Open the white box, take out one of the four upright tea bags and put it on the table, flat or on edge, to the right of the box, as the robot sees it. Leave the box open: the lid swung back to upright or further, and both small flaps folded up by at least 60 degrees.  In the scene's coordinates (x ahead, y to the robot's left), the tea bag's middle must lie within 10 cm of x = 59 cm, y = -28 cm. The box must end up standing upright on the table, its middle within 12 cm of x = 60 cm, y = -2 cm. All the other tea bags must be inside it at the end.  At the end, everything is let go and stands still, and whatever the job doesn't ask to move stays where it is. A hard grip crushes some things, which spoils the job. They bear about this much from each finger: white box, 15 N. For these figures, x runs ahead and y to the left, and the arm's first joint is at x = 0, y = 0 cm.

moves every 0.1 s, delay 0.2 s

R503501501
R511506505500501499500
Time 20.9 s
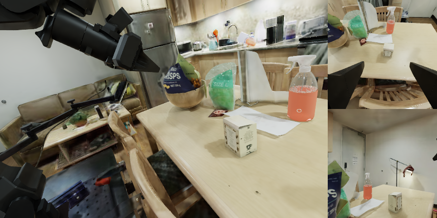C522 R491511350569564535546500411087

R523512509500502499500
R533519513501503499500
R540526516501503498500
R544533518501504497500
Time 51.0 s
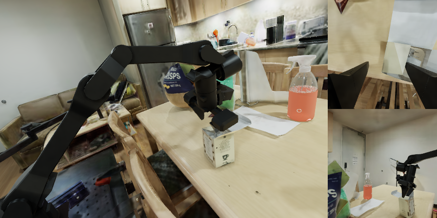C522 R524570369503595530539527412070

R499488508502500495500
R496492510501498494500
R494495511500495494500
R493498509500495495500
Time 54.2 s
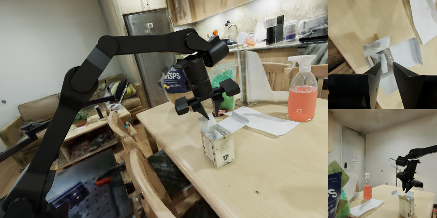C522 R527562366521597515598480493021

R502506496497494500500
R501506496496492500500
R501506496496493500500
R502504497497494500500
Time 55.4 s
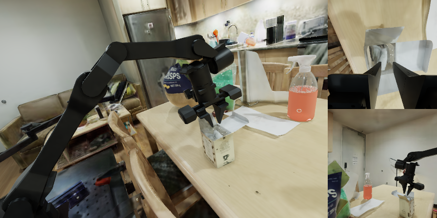C522 R529567363517598508596482522022

R500505498497495500500
R501504498497495500500
R501503498498497500500
R500502499
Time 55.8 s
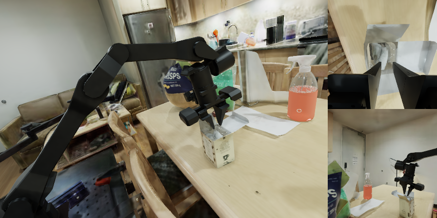C522 R529569362517598506594482528022

hold
hold
hold
hold
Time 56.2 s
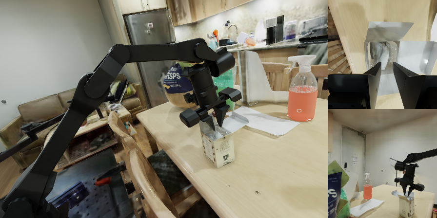C522 R529569361517599505594483530022

R501501499
R502503499
R503505500501501500500
R501507501
R500507501
R500507501
R499506501500501500500
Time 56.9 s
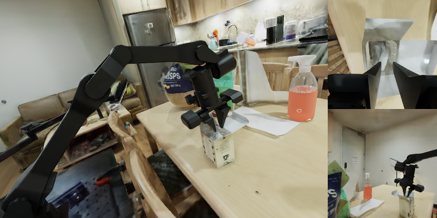C522 R530571361517598505594482529022

R499507501
R500506500
R501505500
R500504501
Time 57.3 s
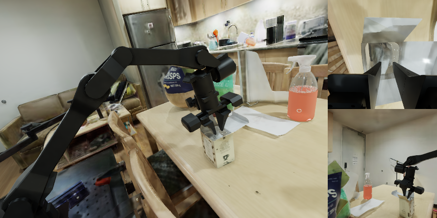C522 R529574361517598505594482529022

R500504500
R499506500
R499506500
R500505500
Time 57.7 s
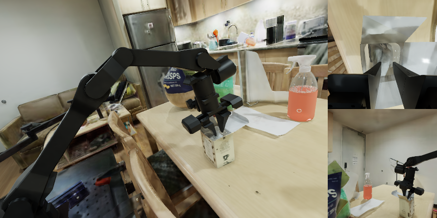C522 R529575362517598505594482529022

R500504500
R500503500
R500503500
R500503500500500500495
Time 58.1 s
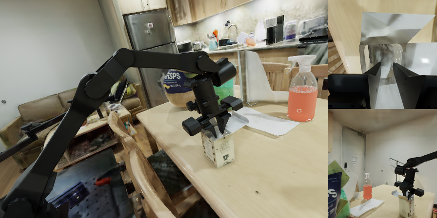C522 R529577362517598505594482529022

R500502500500500500495
R498503500500500501495
R498500500500500500495
R498501500500500500495
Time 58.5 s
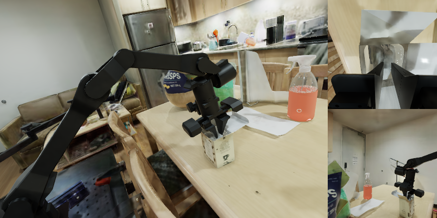C522 R529578362517598505594482529013

R498501500499500500495
R499501500500500500495
hold
hold
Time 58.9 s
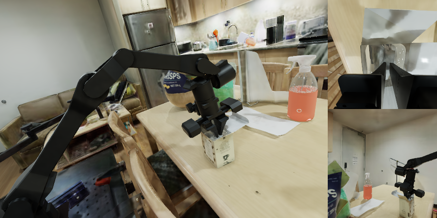C522 R529578361517598505594482528004

hold
R500500500500500500509
hold
R500498500
R500496500
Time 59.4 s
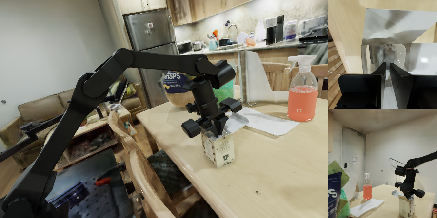C522 R529578361517598505594482529004

R499492500
R500487500
R500483500
R500481500
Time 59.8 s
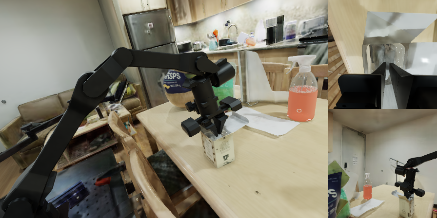C522 R529577361517598505594482529004

R498478500500500499500
R498473500500500498500
R497468500501500496500
R498466499502500495500
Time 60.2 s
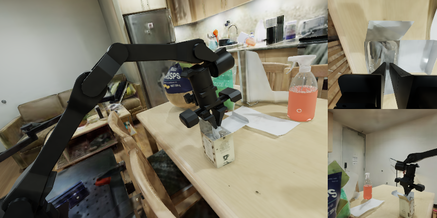C522 R529568361518598505594481528004

R502466488502502494500
R506468479502503494500
R509470470502504494500
R512471466502505493500
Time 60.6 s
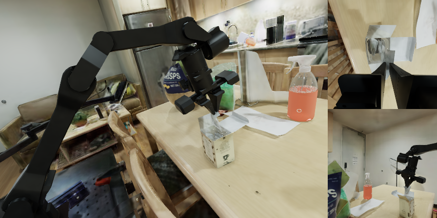C522 R529555359525597507593474526004

R509477471501505495500
R507483479501503496500
R503491491
R501497497
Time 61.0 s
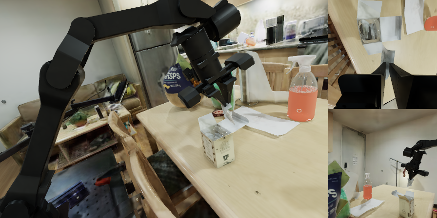C522 R533545347533594507592467519004

hold
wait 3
R509508495500502500500
R528528481500505499500
R549555462500509498500
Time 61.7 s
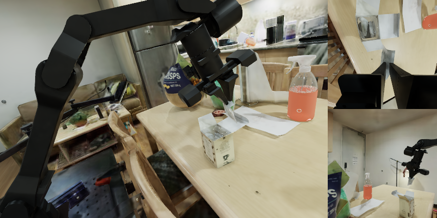C522 R534543345534594507592465519004

R558576444500511498500
R553583435500511499500
R539573440500509499500
R523549458500507499500
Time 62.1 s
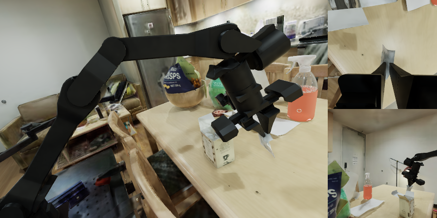C522 R551567328536593503593463507004

R509521484500503499500
R502503499
hold
hold
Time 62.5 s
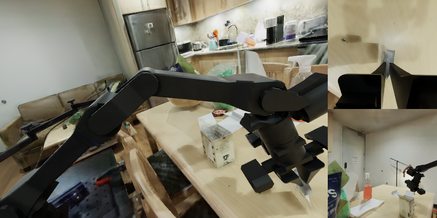C522 R559584314537593500593463500004

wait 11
R501501500
R500503500
R500504499
R500505499
R500506500
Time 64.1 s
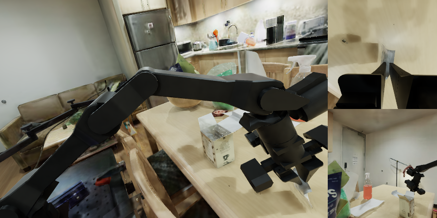C522 R559585315538593500593462500004

R500504500501500500500
R500504500
R500505499
R500505499
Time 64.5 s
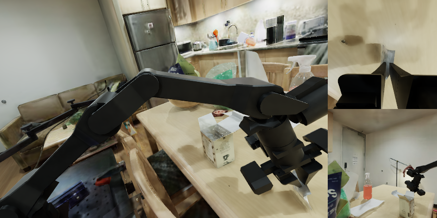C522 R559587315538593501593462500004

R500503500
hold
hold
hold
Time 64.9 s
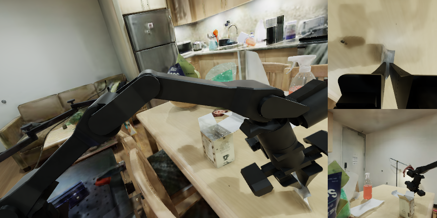C522 R559587315538593501593462500004

R499502500499499500536
R499502500499499500536
R499499500499500500523
R500494500
R499488500
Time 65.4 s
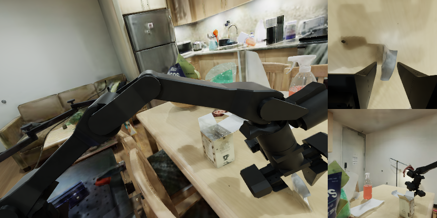C522 R558588315537593501593463500040

R498482499
R495473500
R491468499500500498500
R487464500500500496500
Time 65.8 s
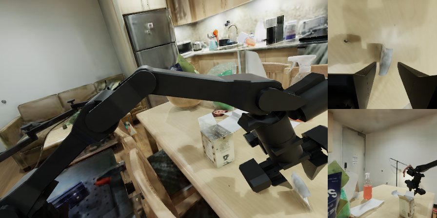C522 R558583315537593501593463501040

R483463500501500495500
R486471500501500496500
R489479501500499497500
R495490500
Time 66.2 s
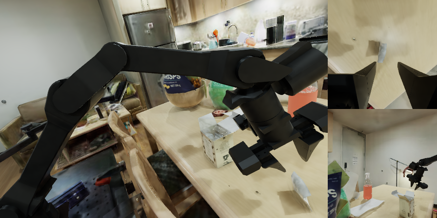C522 R553569315542591501591458500040

R498496500
hold
hold
hold
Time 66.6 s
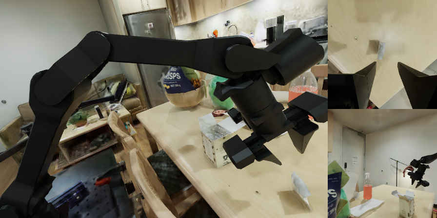C522 R551565314544590501590456501040

hold
hold
hold
hold
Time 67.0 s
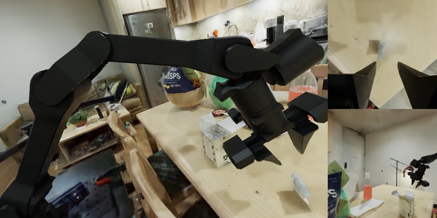C522 R551565314544590501590456501040

hold
hold
hold
hold
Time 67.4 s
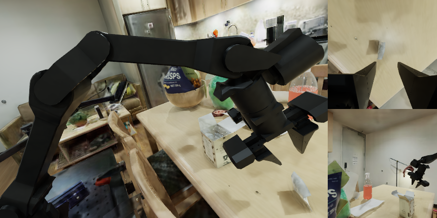C522 R551565314544590501590456501040

hold
hold
hold
hold
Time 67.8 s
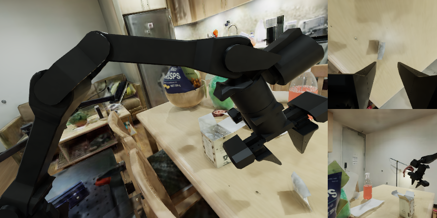C522 R551565315544590501590456501040

done
